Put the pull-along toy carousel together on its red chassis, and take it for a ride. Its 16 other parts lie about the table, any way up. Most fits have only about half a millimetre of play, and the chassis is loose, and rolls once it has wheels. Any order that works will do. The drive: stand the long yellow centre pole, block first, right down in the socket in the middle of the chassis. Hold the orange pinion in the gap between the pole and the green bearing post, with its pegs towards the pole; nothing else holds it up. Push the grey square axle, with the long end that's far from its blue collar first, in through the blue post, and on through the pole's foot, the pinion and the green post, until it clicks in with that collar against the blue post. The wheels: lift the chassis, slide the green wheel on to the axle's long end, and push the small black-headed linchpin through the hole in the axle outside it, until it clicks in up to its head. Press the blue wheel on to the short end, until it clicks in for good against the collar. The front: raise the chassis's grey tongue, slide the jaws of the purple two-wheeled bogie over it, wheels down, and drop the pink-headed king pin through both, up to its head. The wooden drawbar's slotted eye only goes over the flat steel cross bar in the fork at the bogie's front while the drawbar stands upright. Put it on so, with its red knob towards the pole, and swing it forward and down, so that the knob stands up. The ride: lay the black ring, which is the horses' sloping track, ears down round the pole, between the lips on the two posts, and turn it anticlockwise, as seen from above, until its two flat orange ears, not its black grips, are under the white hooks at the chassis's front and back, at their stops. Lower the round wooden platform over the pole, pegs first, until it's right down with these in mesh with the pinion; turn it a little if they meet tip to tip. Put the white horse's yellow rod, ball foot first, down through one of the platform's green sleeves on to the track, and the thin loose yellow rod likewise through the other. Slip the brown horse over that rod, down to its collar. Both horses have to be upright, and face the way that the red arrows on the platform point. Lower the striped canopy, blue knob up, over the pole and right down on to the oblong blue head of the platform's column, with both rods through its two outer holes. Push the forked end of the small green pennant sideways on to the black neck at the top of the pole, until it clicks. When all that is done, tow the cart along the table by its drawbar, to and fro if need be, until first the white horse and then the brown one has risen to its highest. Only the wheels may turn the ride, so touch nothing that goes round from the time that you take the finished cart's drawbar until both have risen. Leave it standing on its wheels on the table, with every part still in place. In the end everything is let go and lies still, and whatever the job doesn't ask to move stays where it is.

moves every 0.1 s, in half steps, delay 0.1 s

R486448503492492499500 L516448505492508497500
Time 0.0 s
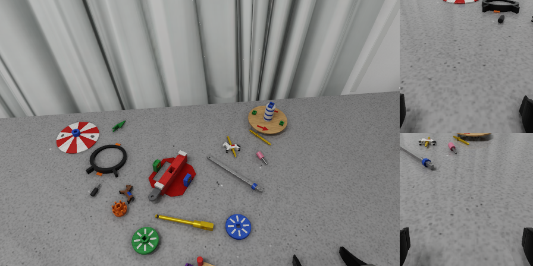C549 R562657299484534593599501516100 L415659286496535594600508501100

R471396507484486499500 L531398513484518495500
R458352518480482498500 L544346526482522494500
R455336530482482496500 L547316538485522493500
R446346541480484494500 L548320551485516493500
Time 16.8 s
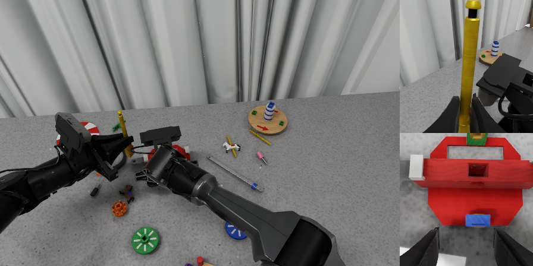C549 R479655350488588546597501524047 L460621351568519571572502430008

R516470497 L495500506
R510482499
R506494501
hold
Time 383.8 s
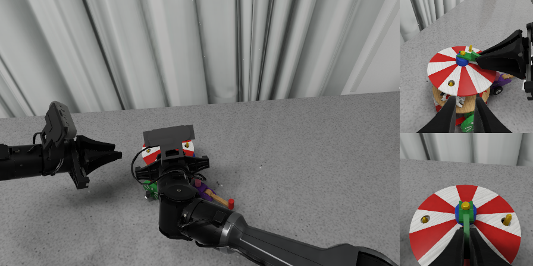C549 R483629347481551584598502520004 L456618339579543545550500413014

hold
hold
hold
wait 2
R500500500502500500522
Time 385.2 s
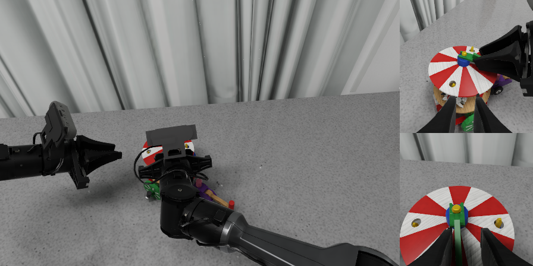C549 R484629347483551584598501519024 L456618339579543545550500413014

R555462427487514505500
R603472429475532510500
R631514432463542509513
R633550430457544506513
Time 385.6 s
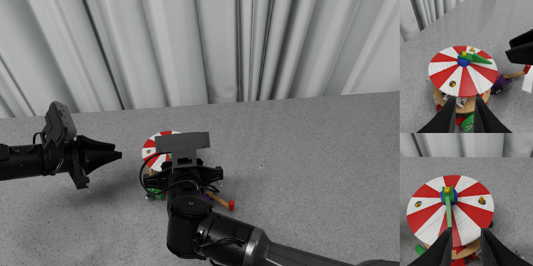C549 R493623336488556582599506511028 L456618339579543545550500413014

R608578436459538504506
R590592444464532501500
R566592458470526499500
R551588467476522496500
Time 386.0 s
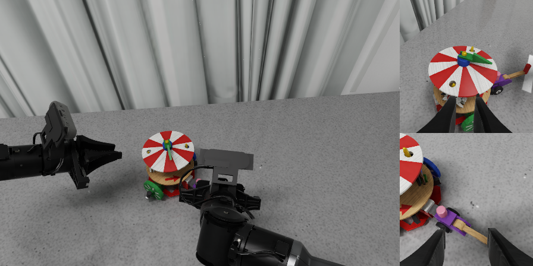C549 R511635324502572569599508488037 L456618339579543545550500413014

R534574477482516496500
R524564484486512497500
R515544493490506497500
R508528497492504497500
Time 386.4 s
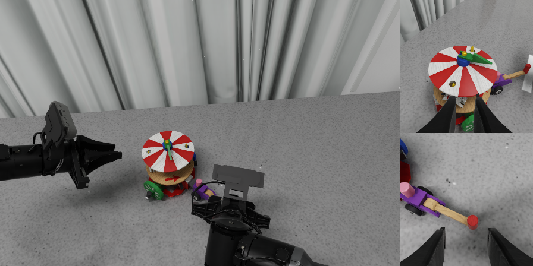C549 R516643321508577564598506481037 L456618339579543545550500413014

R504518498494504497500
R504516498494504497500
R504516498496502498500
R504516498
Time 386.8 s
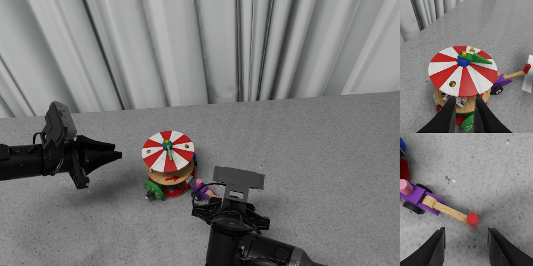C549 R516644321507577564598507482037 L456618339579543545550500413014

R504514498
R502512500
R502508500
R500508500
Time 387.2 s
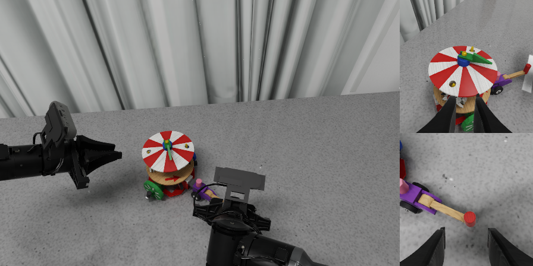C549 R516645321508577563598506481037 L456618339579543545550500413014

R500504500
hold
hold
hold
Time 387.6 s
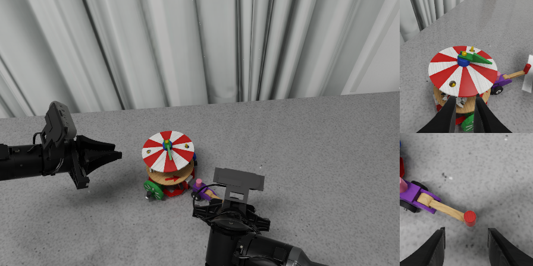C549 R516645321508578562598505481037 L456618339579543545550500413014

R503512508498504496500
R506524519499506494500
R508530525499508492500
R508528527499508492500
R510522523501506492500
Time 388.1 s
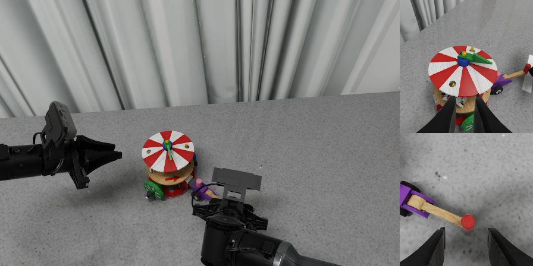C549 R517650323513579560597501477037 L456618339579543545550500413014

R508514521503506492500
R504506516502504496500
R505502513
R503496508
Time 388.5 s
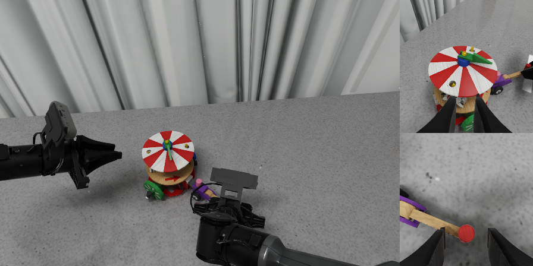C549 R518654326518579559597497474037 L456618339579543545550500413014

R501492506
R502492504
R504490504
R504490504
R502490504
R502492502
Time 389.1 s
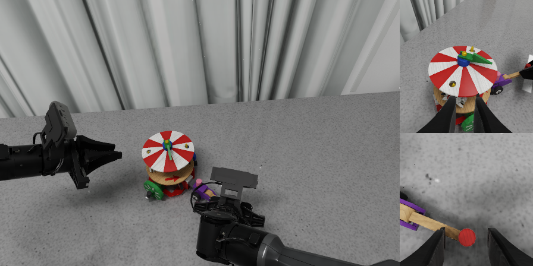C549 R518654326518579559597498474037 L456618339579543545550500413014

R502492502
R502492500
R502494500
R502494500
R502494500
R502496500
hold
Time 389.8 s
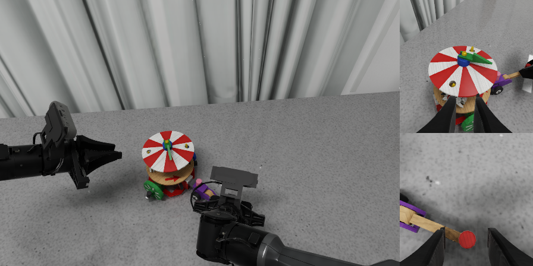C549 R518654327518578560597498474037 L456618339579543545550500413014

R500498500502500498464
R500498500502500498464
R500500498500500500479
R498500498500500500489
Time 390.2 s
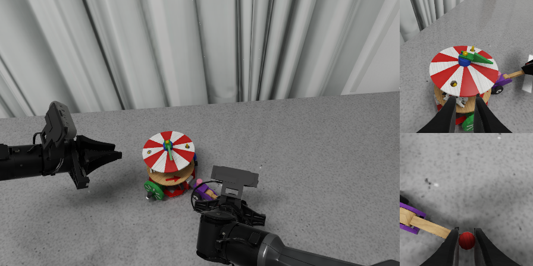C549 R519654327519578560597497474012 L456618339579543545550500413014

R498500498500500500489
R498500498500500500489
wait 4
R506500501498494500490
R512500503498488498490
R526500506497476494490
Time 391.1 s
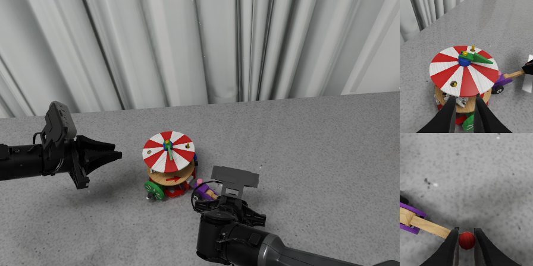C549 R519653327518578560597497474012 L456618339579543545550500413014

R537500509495466491490
R554502501495468491490
R567504488497476494490
R574508481498482498490
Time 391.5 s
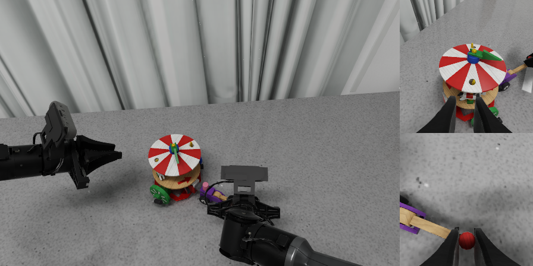C549 R528652327511578562599492492012 L456618339579543545550500413014

R576510479498486500490
R574512481498486502490
R574510483498486502490
R572512485498486502490
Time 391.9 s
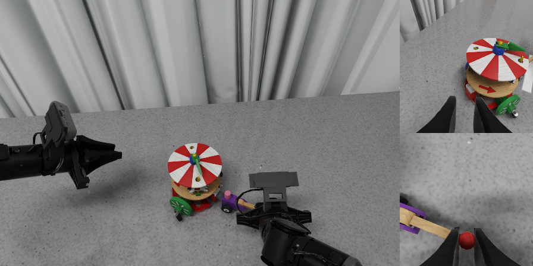C549 R542652323508578562600490499012 L456618339579543545550500413014

R570512486498486502490
R553512491498486502490
R537510495500488504490
R524508500501488506490
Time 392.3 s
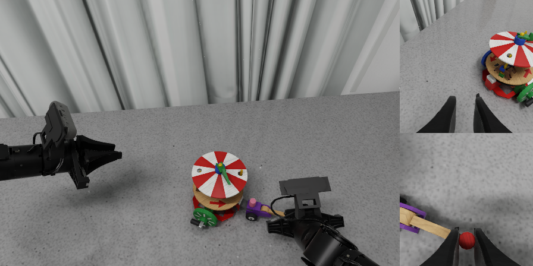C549 R554652320507579561599489504012 L456618339579543545550500413014

R522510502501488506490
R522510504501488506490
R522510506501490506490
R519508508501490506490
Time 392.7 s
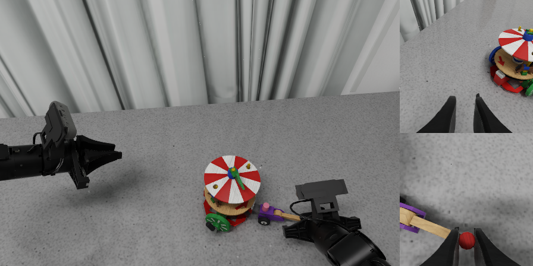C549 R562652318504579561599489508012 L456618339579543545550500413014

R519508508503490506490
R521506510503490508490
R523506512503490508490
R525508514505490509490
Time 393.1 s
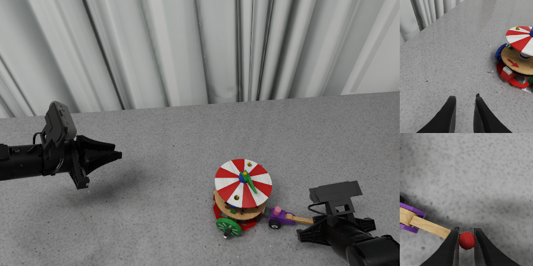C549 R567652316501580560599489513012 L456618339579543545550500413014

R527506515505492507490
R529506515505494507490
R531506515505494507490
R533506515505496509490
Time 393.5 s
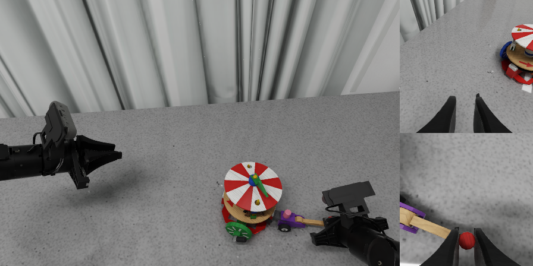C549 R573652315498580560597488519012 L456618339579543545550500413014

R535508517505496509490
R548506521505496511490
R556504521507496511490
R550502523507498511490
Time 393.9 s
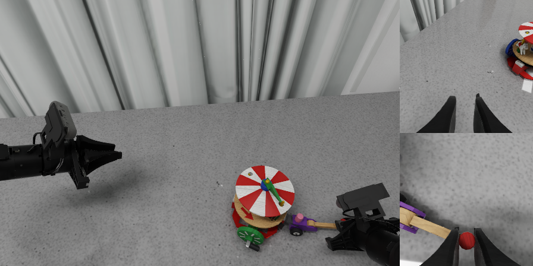C549 R580652314495580559596488525012 L456618339579543545550500413014

R544502524507498511490
R540502526507500515490
R536504525509500515490
R530504525509502515490
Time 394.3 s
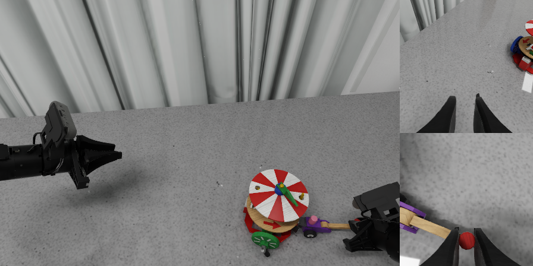C549 R586652314492581559595488529012 L456618339579543545550500413014

R526502524509504515490
R520502526509506515490
R518502526511506515490
R520504526510506517490
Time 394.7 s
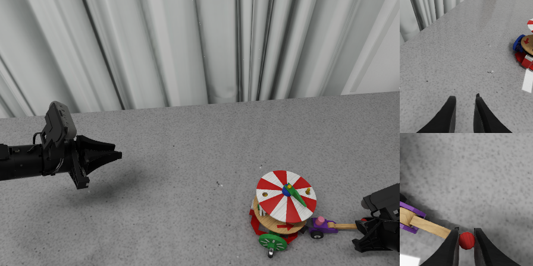C549 R589652314490581558594489531012 L456618339579543545550500413014

R522504526510506519490
R522504526510506517490
R516502526511508515490
R512502525511508515490
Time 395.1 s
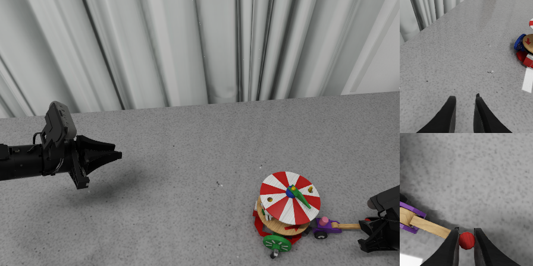C549 R591653314487580558594491533012 L456618339579543545550500413014

R508502525509510515490
R508500525511510515490
R508502525511510513490
R508502525509510513490
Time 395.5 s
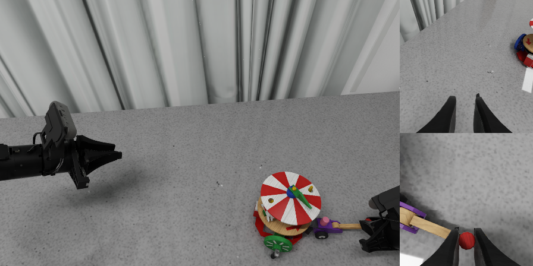C549 R592653315486580558594492533012 L456618339579543545550500413014

R506500523509510511490
R506498519509510509490
R506498519509510509490
R504498516507510509490
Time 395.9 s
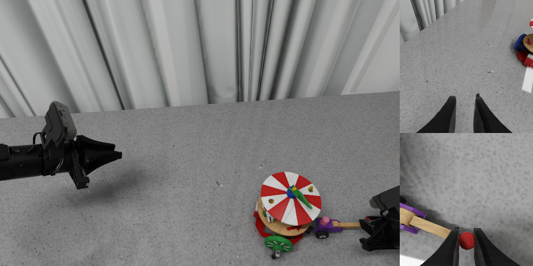C549 R592653315485580559594493533012 L456618339579543545550500413014

R504498516507510509490
R504498516507510509490
R504498516507510509490 L527500486500508498500
R504498516507510509490 L555500473500516498500
R504498516507510509490 L574500463500522500500
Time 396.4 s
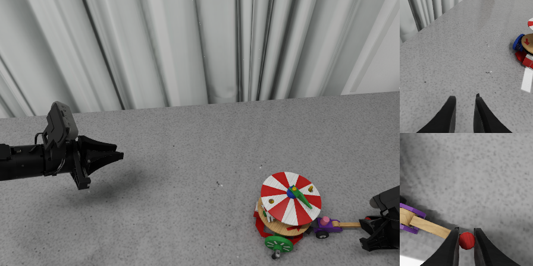C549 R592653315485579559594493533012 L460618337580542542546500411014

R504498516507510509490 L561500470500518500500
R504496516507510509490 L557500467500518500500
R504498516507510509490 L560500463500520500500
R504498516507510509490 L564498460500520498500
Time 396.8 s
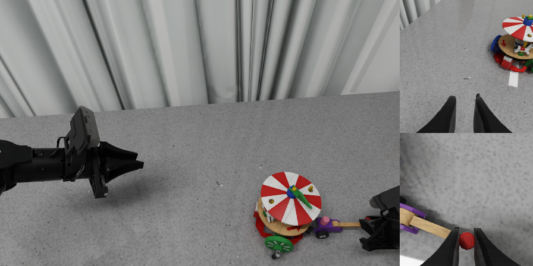C549 R592653315485579559594493533012 L470618332584542533537499407014

R504496516507510509490 L547498470500514500500
R504496516507510509490 L537500473500512500500
R504498516507510509490 L532500475500510500500
R504498516507510509490 L530500477500510500500
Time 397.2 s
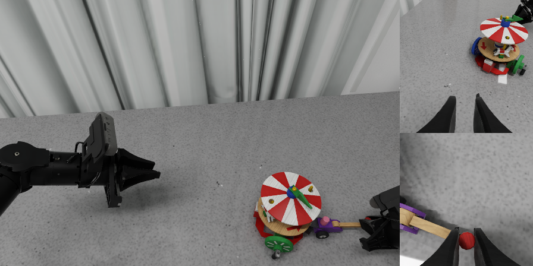C549 R592653315485579559594493533012 L478618326587542525528499404014

R504496516507510509490 L526500478500510500500
R504496516507510509490 L520500484500508500500
R504496516507510509490 L517500486500506500500
R504498516507510509490 L515500487
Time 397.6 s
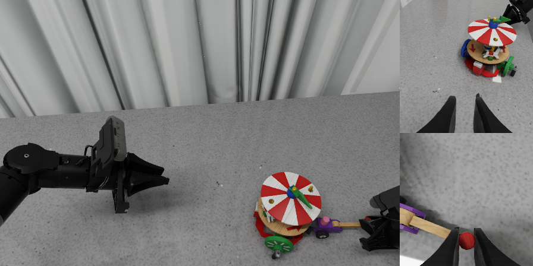C549 R592653315485579559594493533012 L482618323588542521523499403014

R504498516507510509490 L515500487500506500500
R504496516507510509490 L513500487
R504496516507510509490 L513500487500506500500
R504496516507510509490 L509500491
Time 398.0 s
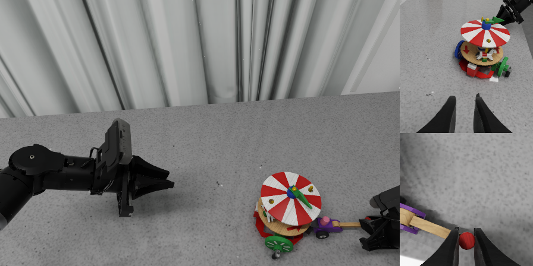C549 R592653315485579559594493533012 L485618321589542518520499402014

R504498516507510509490 L505500494
R504498516507510509490
R504496516507510509490
R504496516507510509490
R504496516507510509490
R504496516507510509490
R504496516507510509490
R504498516507508509490
R504496516507510509527
R504496516507510507527
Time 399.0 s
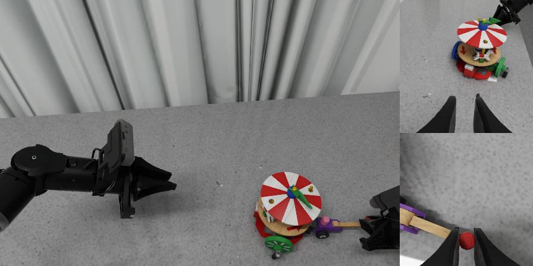C549 R592654316485580559594494533019 L485618320589542517519499402014

R503496516507510509519
R497492514507506507500
R495494508505504507500
R496496504
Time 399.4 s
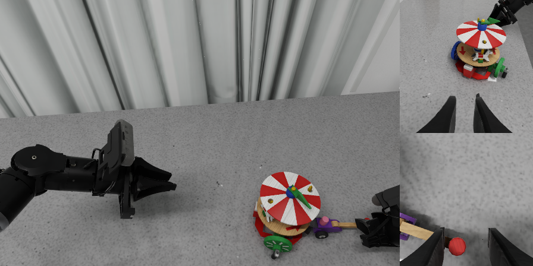C549 R593654317485578560595496530038 L485618320589542517519499402014

R496498502
R501466494502502498500
R503434486502504496500
R506406480505504492500
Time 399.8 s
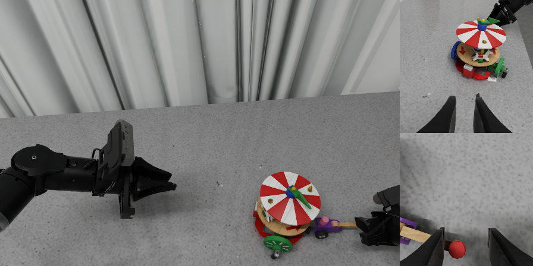C549 R593652317485577562596497527038 L485618320589542517519499402014

R504396474503504490500
R502428480501502492500
R499462488
R501484494
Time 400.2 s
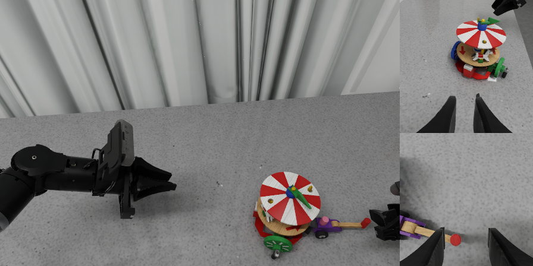C549 R594639315488577563597494525038 L485618320589542517519499402014

R504490496
R504488496
R504488498
R502490498
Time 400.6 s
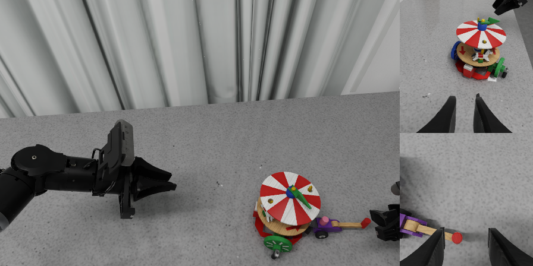C549 R594639314489577563597494525038 L485618320589542517519499402014

R502494498
hold
hold
hold
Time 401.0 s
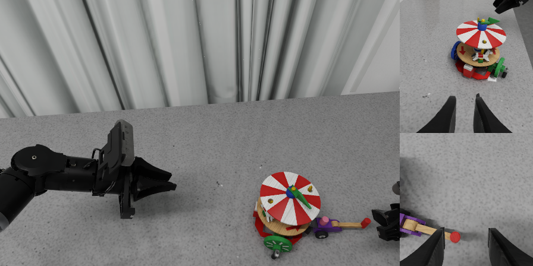C549 R594638314489577563597493525038 L485618320589542517519499402014

hold
hold
hold
hold
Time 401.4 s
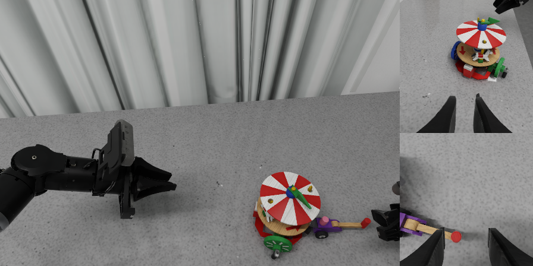C549 R594638314489577563597493525038 L485618320589542517519499402014

hold
hold
hold
hold
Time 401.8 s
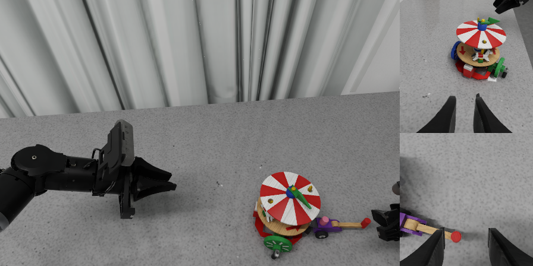C549 R594638314489577563597493525038 L485618320589542517519499402014

hold
hold
hold
hold
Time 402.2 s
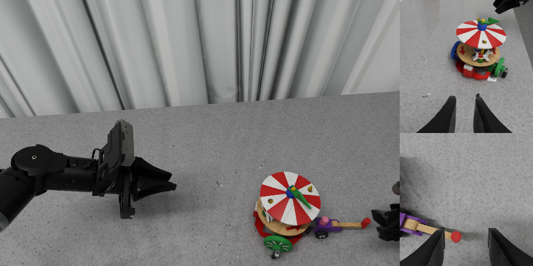C549 R594638314489577563597493525038 L485618320589542517519499402014

done
